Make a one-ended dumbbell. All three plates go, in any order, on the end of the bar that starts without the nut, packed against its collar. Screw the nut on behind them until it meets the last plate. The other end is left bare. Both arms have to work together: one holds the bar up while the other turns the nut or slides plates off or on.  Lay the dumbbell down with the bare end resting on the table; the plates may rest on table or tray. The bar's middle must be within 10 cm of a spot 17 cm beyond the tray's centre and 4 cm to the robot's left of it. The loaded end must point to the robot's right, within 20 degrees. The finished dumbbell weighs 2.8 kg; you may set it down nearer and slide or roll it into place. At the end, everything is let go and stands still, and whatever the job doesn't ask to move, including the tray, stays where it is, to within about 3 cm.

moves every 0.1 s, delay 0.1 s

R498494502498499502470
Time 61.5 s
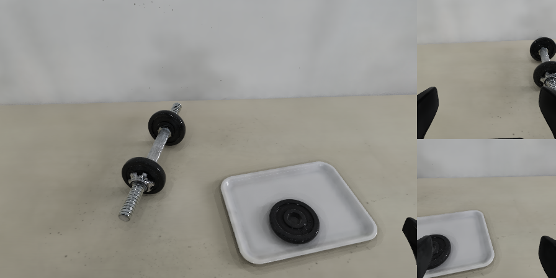C542 R569577295500530595600500500100 L419573294497526597600506502100

R495488503497499504470
R485465514491496510484
R475444523486494515500
R464435538482493519500
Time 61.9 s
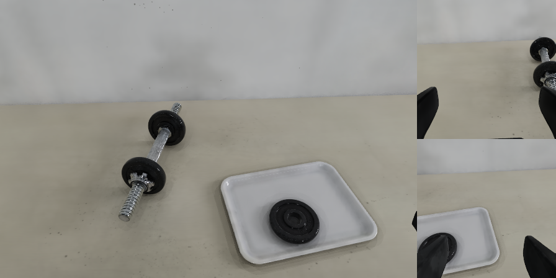C542 R567573297496538592600505503071 L419573294497526597600506502100

R457438548480493521500
R450452557478494520500
R446463561477494518500
R441478563477494516500
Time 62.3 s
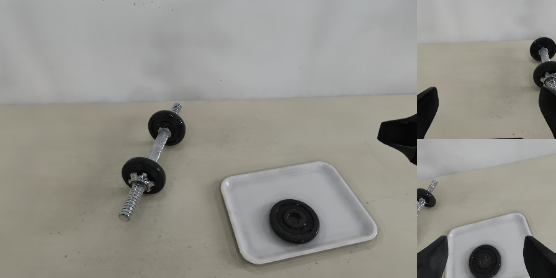C542 R553553314479556580596527506071 L419573294497526597600506502100

R437488563478494515500
R433500560478495513500
R431511558478495512500
R429519551479495511500
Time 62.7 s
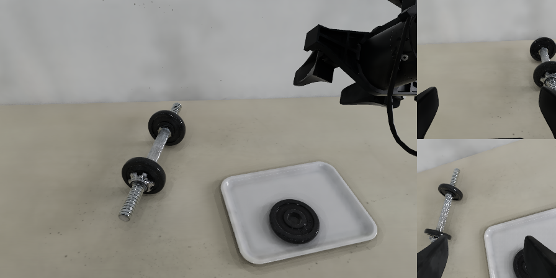C542 R532552335466572560591541503071 L419573294497526597600506502100

R428527547480495510500
R427536539480495509500
R428541533480495508500
R430548525480496507500
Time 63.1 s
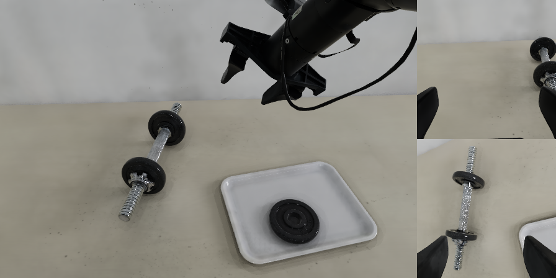C542 R506566352455581537586550495071 L419573294497526597600506502100

R431552518481496506500
R435554510482496505500
R439555504483495504500
R456539500487496503500
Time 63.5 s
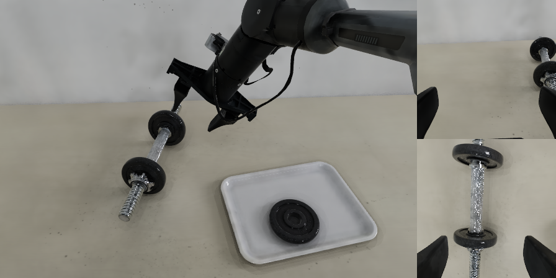C542 R487584357451585520585551488071 L419573294497526597600506502100

R471524498491498503500
R485506499496499502500
R493496501
R496493501
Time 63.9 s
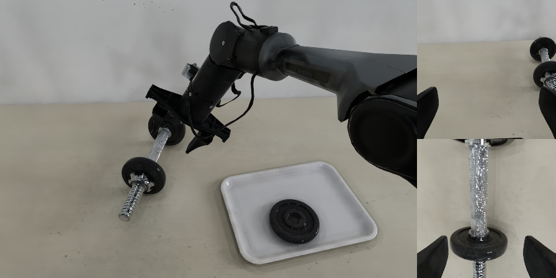C542 R478594356450586509585551485071 L419573294497526597600506502100

R497494500
R498494500
R498494500
R498495500
R498496500
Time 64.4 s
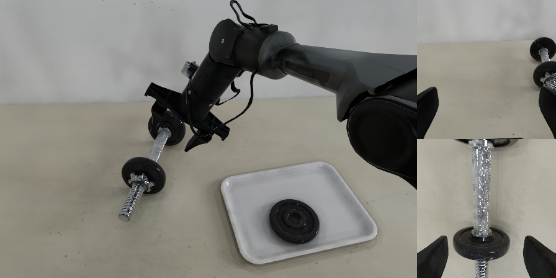C542 R477593356450586509585551485071 L419573294497526597600506502100

R499498500
hold
hold
hold
R497505501500500500479
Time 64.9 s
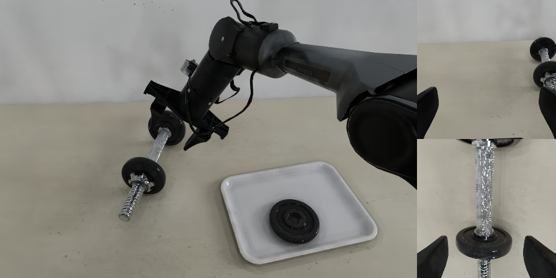C542 R477593356449586510584552485071 L419573294497526597600506502100

R494509502500500500479
R483525505500501500490
R472539507
R467546509501501500486
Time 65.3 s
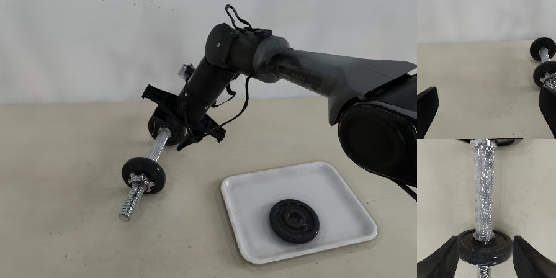C542 R474597357449586509584552485050 L419573294497526597600506502100

R468547509501501500486
R474539509502501500493
R479533509
R486521508
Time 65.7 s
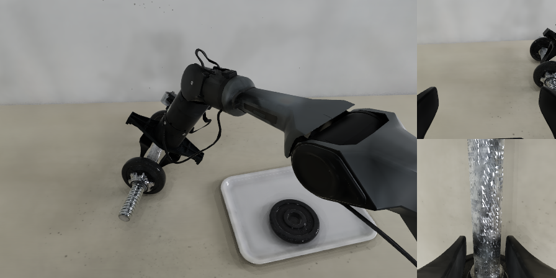C542 R464612358449585508584552484037 L419573294497526597600506502100

R492514507
R497506505502500499463
R499502504502500499463
R500500503502500499479
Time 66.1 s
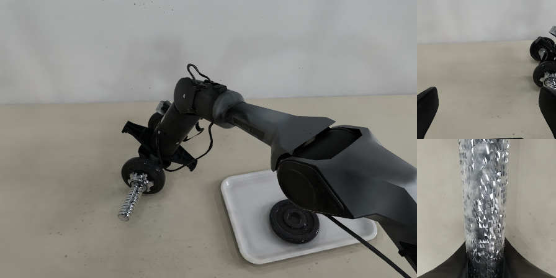C542 R461617359449586509584552484021 L419573294497526597600506502100

R500500504502500500479
R500500504502500500479
R501498503
R502496503502502500490
R510494501502506501490
R517492499502509501490
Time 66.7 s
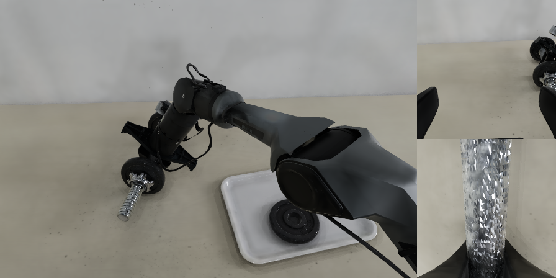C542 R461617358449586509584552484021 L419573294497526597600506502100

R526493495501513501490
R533492494500515502490
R537491492499515502490
R538489492497514502490
